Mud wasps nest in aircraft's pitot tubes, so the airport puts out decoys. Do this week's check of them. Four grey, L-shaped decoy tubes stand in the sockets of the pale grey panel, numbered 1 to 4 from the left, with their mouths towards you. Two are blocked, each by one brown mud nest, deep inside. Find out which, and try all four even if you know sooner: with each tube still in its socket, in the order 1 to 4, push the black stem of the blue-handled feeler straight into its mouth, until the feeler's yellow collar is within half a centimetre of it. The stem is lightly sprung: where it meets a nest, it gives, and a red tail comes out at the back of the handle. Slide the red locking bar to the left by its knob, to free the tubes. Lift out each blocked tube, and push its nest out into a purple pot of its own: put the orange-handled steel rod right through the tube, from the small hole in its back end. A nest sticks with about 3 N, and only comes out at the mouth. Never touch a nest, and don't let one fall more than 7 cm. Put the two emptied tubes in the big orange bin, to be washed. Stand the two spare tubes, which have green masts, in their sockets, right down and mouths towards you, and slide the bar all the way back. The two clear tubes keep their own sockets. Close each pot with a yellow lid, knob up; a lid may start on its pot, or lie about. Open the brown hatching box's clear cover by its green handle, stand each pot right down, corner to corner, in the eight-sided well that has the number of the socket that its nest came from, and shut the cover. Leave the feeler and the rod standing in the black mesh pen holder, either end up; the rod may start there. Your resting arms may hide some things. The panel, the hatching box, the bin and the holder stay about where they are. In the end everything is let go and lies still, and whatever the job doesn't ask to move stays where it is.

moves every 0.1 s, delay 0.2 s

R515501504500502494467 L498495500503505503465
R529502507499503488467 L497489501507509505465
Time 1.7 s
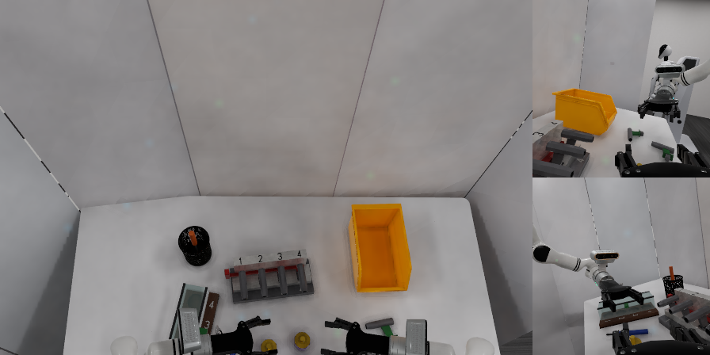C562 R530797308403516519521518596062e583757257 L501800309597518518521485403062e438758254

R528501506500503489479 L497488502508509505477
R529502507500503489500 L497489501507510505494
R533503509499503486500 L496488500508511506500
R527502508500503489500e514498492 L496490501507509505500
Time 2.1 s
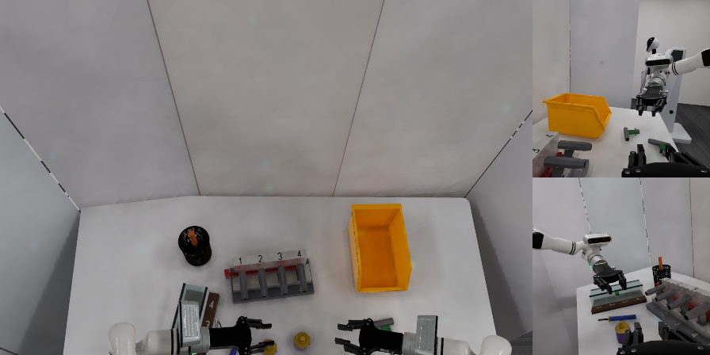C562 R540798310407529522527516595030e585757255 L500796309597522509511494401028e436756257

R525502510500503488500e514498492 L496490501507510506500
R532504515500505484500 L495487501509513507500
R521502512501503489500 L496490502507508505500
R516503511500503489500 L496492501506508505500
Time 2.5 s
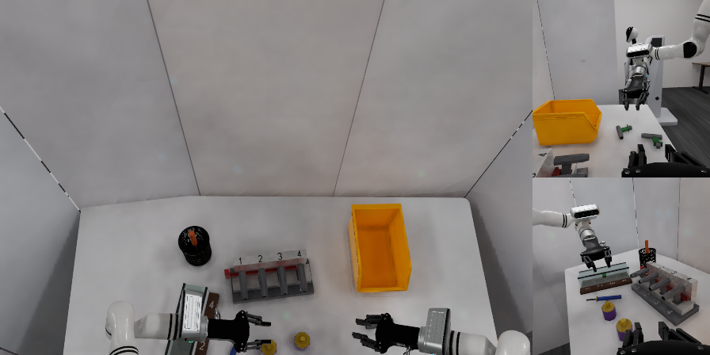C562 R551799314415546526535512593030e589757253 L498792309596529498496505400028e434752264

R519503516499504485500 L495491500508512506500e491484518
R503502519500504482500e495502498 L494489503511514507500e491479523
R484503518500504482500e486506496 L492490504511514508500
R485501509501502491500 L492492503510514508500
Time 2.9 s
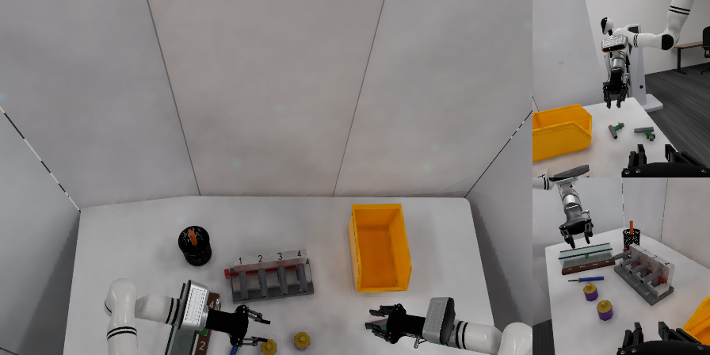C562 R559800320428563529542505591030e589756254 L497788310592537487480515403028e432747271

R495500503 L492494503510514508500
L492496503510514508500
L492497503511514508500
Re510498496 L492499503510514508500
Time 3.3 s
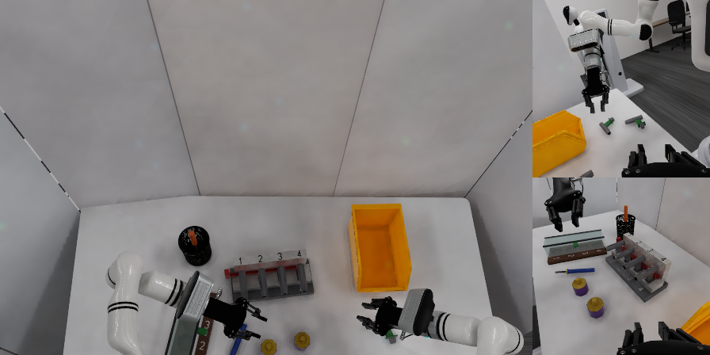C562 R555800323436570531544500590030e586758252 L494785311583550476459527413028e431738279

Re512498495 L492500503510514508500
R503500500 L492501504510513508500
L491502504510513508500
L492504503510514508500
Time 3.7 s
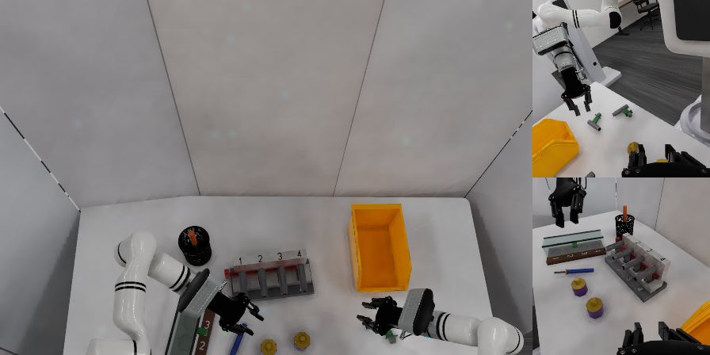C562 R555800323436570532545500590030e588757251 L491785312571563469439534428028e434731286

L493506503510514508500
Re511497496 L493509503510514508500
Re512497496 L494511503511514508500
R503501500 L495513503511514508500
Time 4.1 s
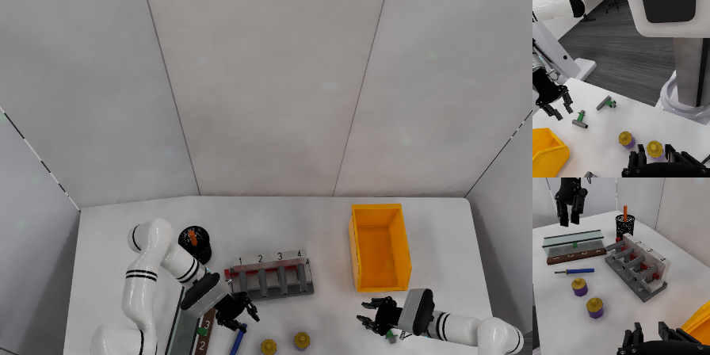C562 R554800323436570531544500590030e589757251 L487787313557575466423535447028e436726289

L496516502510514507500
L496518502510514507500
L496520502510514507500
L497523502510513507500
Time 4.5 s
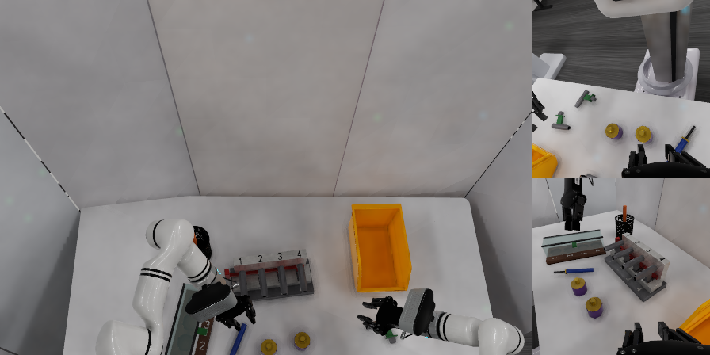C562 R555800323436570532544500590030e591757250 L485793314542585469410533470028e439727290

Re510497497 L497526501510513508500
Re510497497 L497526501510514508500e500510494
L497526501510514507500e499510494
L497526501510514506500
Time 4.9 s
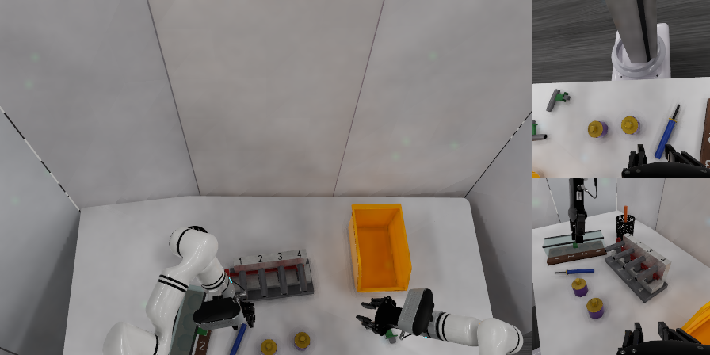C562 R555800323436570531544500590030e593756249 L483803316526593475403525493028e441730289

R498500499 L497527501510514507500
L498524501510512507500
L499520501508510505500
Re508497499 L498517500506508504500
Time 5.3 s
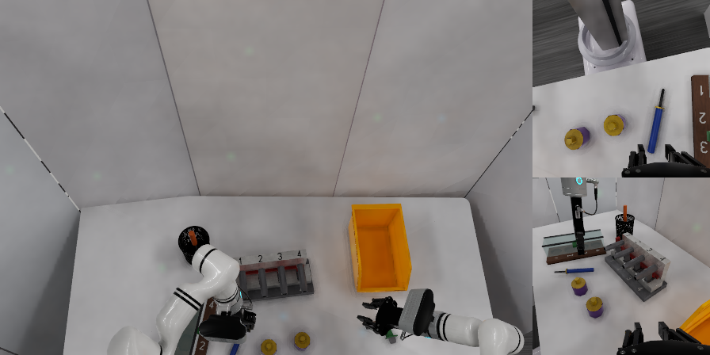C562 R555800323436570531544500590030e593756249 L481813317512598486402514516028e441735286

Re508497499 L499509500503505502500
L500507499503504502500
L499508501504504503500
L500509499503504502500
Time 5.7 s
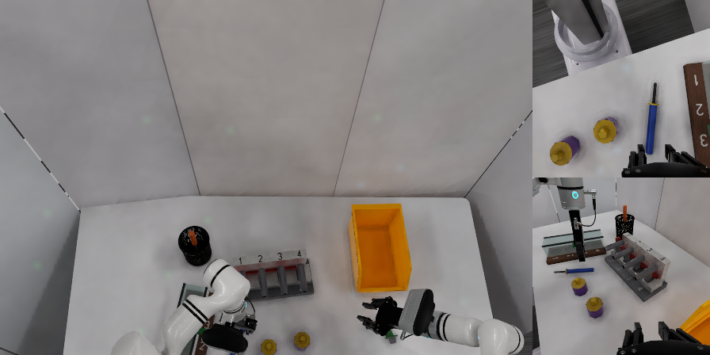C562 R555800323436570532544500590030e595755248 L481819317505600493404507527028e441738284

L500507500502504501500
L500507500502504502500
L500507501503503502500
L501507500503503501500
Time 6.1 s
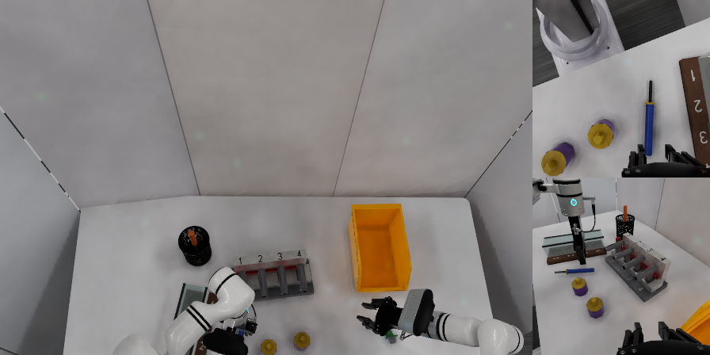C562 R555800323436570531544500590030e595755248 L480822317502600497405503532028e441739282

Re506497500 L500505499
Re506497500 L500502499e498497502
Le498496503
L500499502
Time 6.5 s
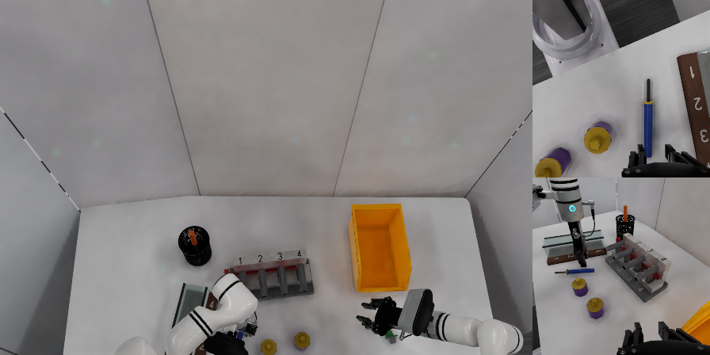C562 R555800323436570531544500590030e596755248 L480824317500600500406500535028e441740281

L501499501
hold
hold
hold
hold
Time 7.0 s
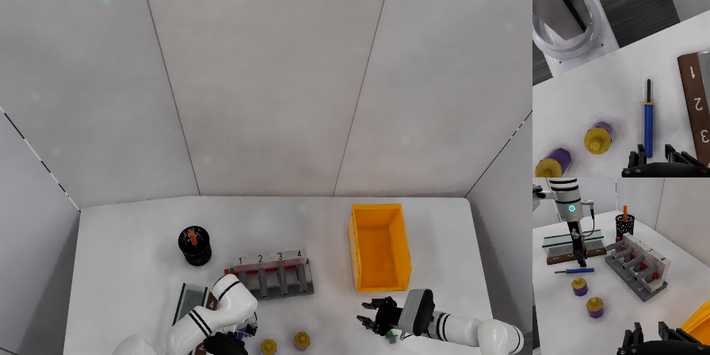C562 R555800323436570531544500590030e596755248 L480824317500600500407500536028e441740282

L501511502
L502522503500501501500
L501525500
L502522499
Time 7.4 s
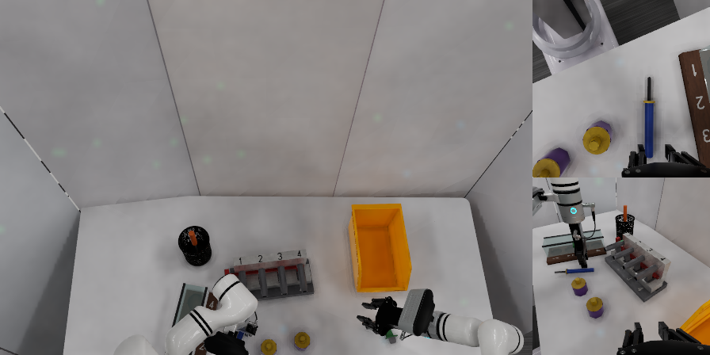C562 R555800323436570531544500590030e596755247 L480827318500600500407500536028e442740282

L500515499
L500509498
L500505499500500500472
L499503499500500500472e498497502
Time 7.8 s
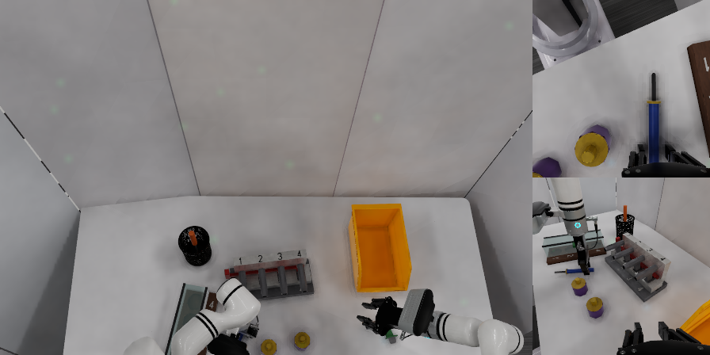C562 R555800323436570531544500590030e596755247 L481834318500600500407500536028e444742281

L499502499499500500485e497497502
L499501499499500500488
L499501499500499500488
L499502498500499500488
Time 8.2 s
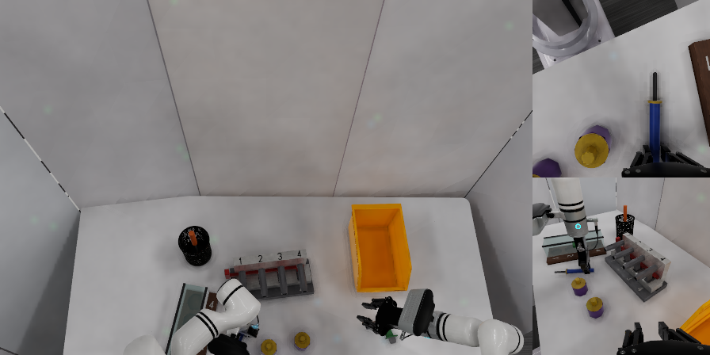C562 R555800323436570531544500590030e596755247 L481834318500600500407500537013e444741281

L499490498
L499477499
L498464501
L498456501
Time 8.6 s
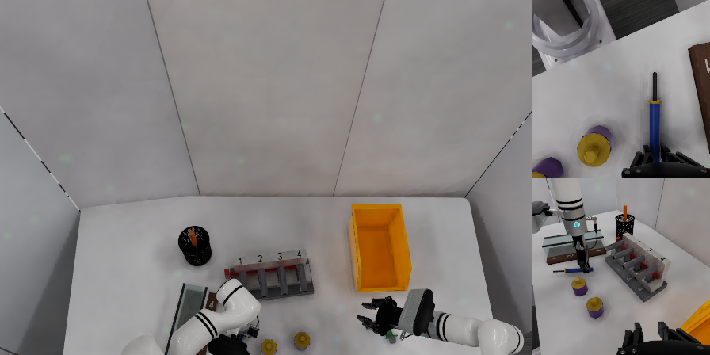C562 R555800323436570531544500590030e596755247 L481832317500600500407500536013e443740282

L498473501
L498492502
hold
hold
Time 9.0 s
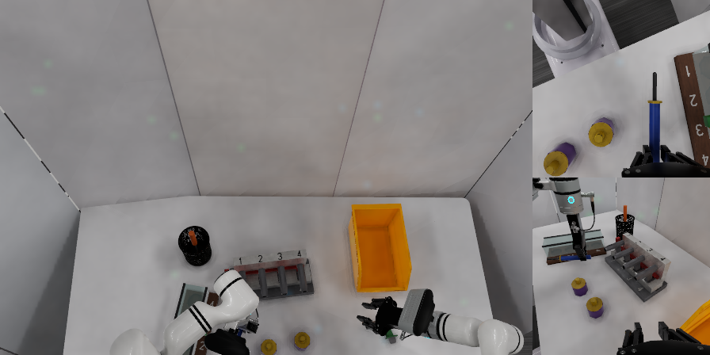C562 R555800323436570531544500590030e596755247 L481819318500600500407500536013e440737284

L500498498500508500490
L500496497501516500490
L501495497501519500490
L500495497501518499490
L501495498502518499490
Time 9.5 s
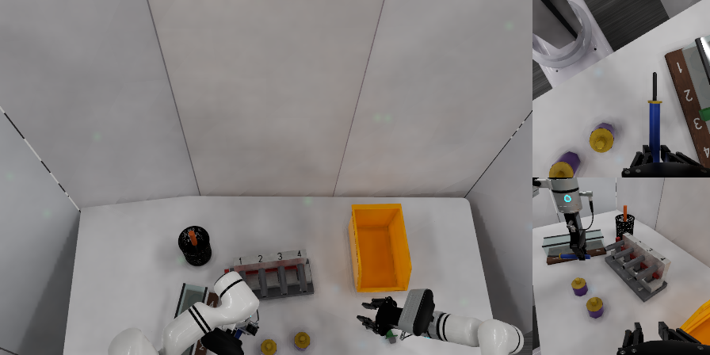C562 R555800323436570531544500590030e596755247 L481818317500600501414500551013e439736284

L501495497502518499490
L501495497501518500490
L500496497501518500490
L502496498501519499490
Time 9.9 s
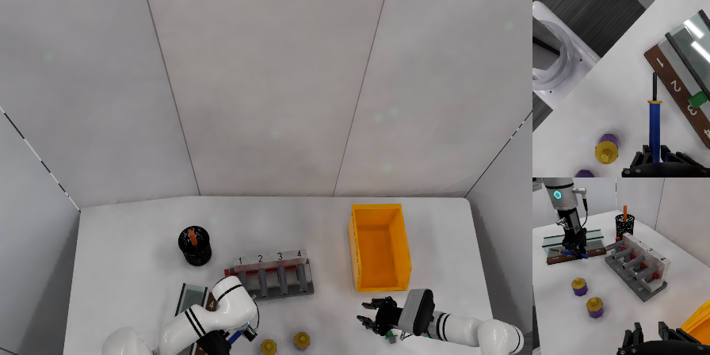C562 R555800323436570531544500590030e596755247 L481816316502600503431499573013e436735285

L502496497501518499490
L501496497502518499490
L502496496502519499490
L501497496501518499490
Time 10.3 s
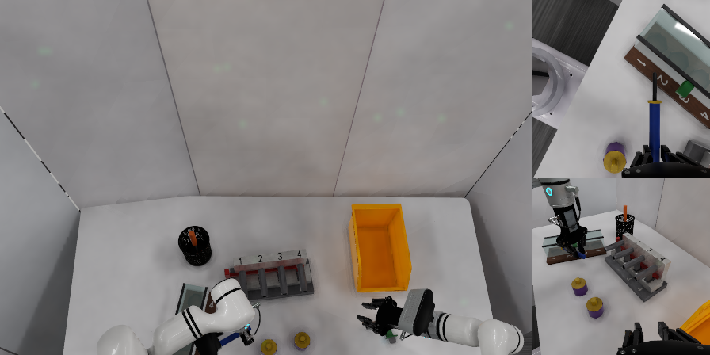C562 R555800323436570531544500590030e596755247 L482815314503600504454498589013e434733285

L501498496501518499490
L501498496501518500490
L502498495501518500490
L503498496502518499490
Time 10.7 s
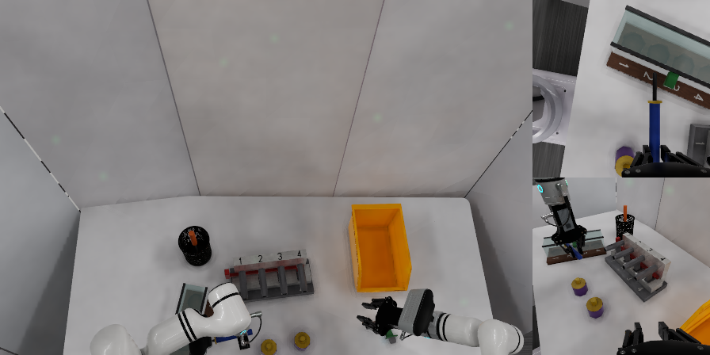C562 R555800323436570531544500590030e596755247 L483814313505600504481497598013e432731285

L503498496502518499490
L502499495501518499490
L502499494501518499490
L502500494501518499490
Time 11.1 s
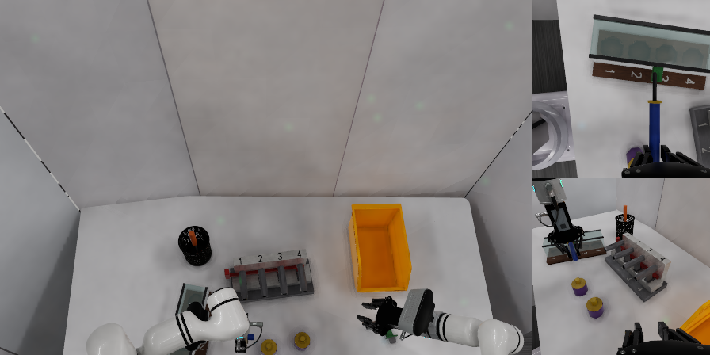C562 R555800323436570531544500590030e596755247 L484813311507600505509495599013e430730285

L502500494501518499490
L502499495501518499490
L502500495501518500490
L502500496502518500490
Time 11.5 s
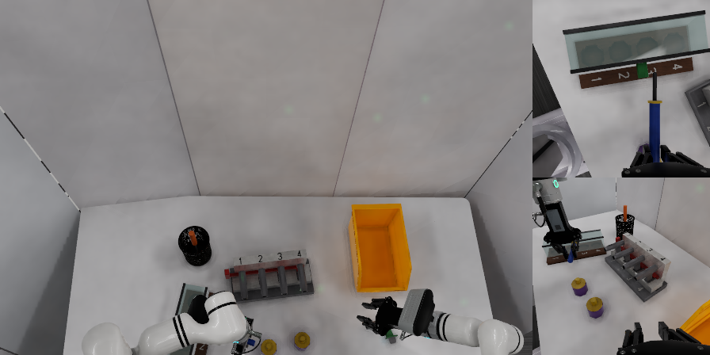C562 R555800323436570531544500590030e596755247 L485813308510599504537493593013e428728285

L503499496502519499490
L502500496501518499490
L502501496501518499490
L502501497501518499490
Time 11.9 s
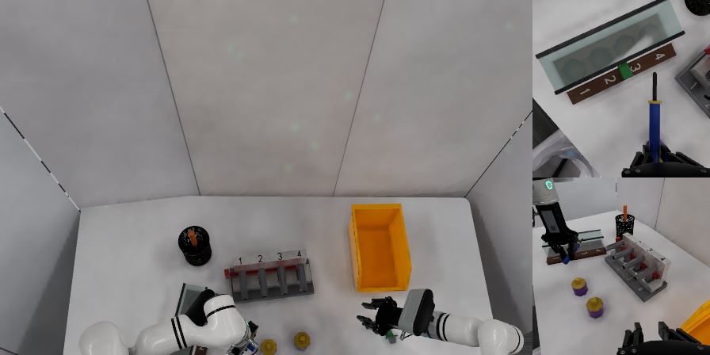C562 R555800323436570531544500590030e596755247 L485813306511599503561491579013e427727285

L502501497501518499490
L502501498502518499490
L501502498502518499490
L502502498501518499490
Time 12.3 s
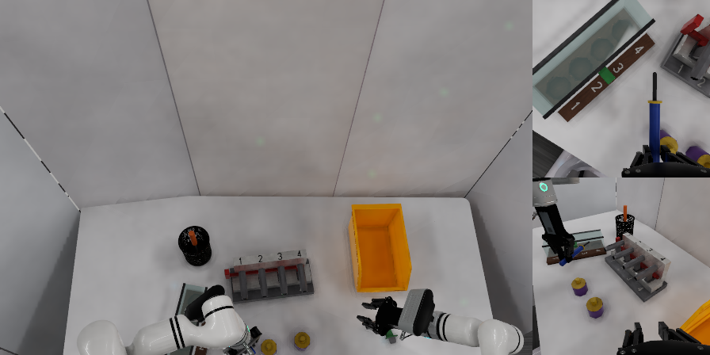C562 R555800323436570531544500590030e596755247 L486813305513599501580489558013e426726286

L502502498501518500490
L501502499502518500490
L501502498501518499490e500502499
L501503498501515499490e501503499
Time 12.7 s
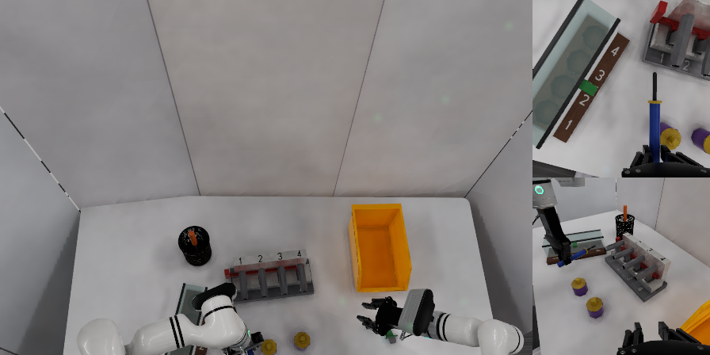C562 R555800323436570531544500590030e596755247 L486814304514599500593487533013e426725286

L502505496500512500490
L502506499500507500490
L502505504
L500503510
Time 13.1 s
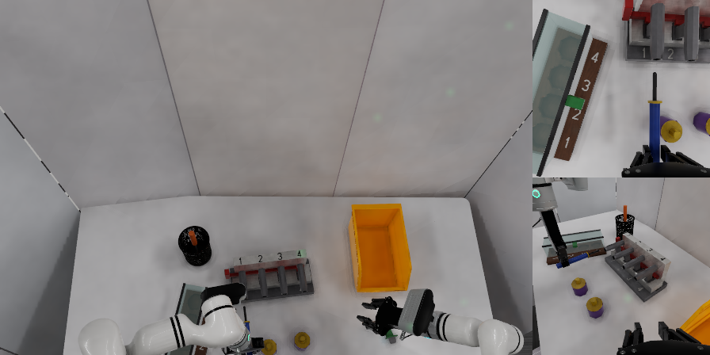C562 R555800323436570531544500590030e596755247 L487816303514599498598487513013e426725286

L500501514
L500499518
L500499517
L500500515
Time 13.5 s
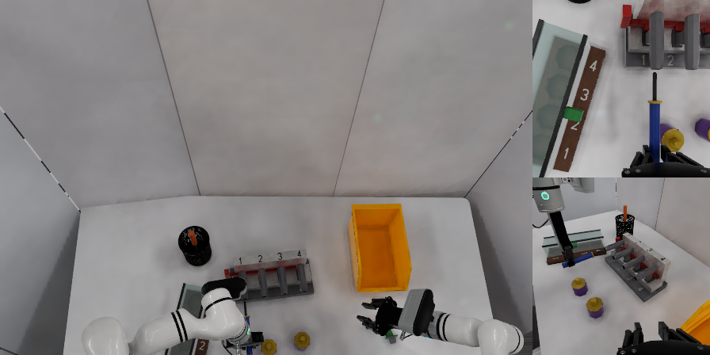C562 R555800323436570531544500590030e596755247 L486817307513599498598487512013e428725287

L501500509
L501500508
L501500508
L501500508
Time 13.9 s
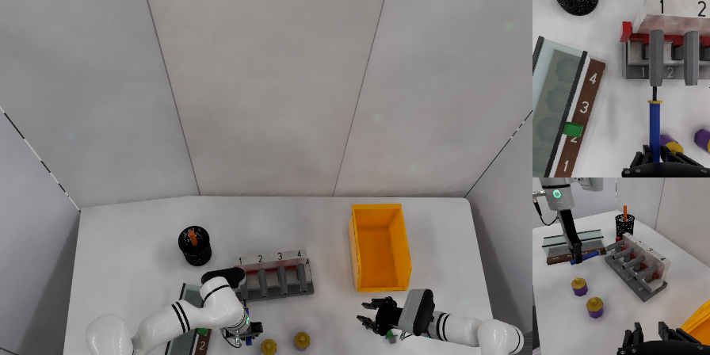C562 R555800323436570531544500590030e596755247 L485817312514599498598487512013e429724288

L501500506
L501499506
L501499507
L501500507
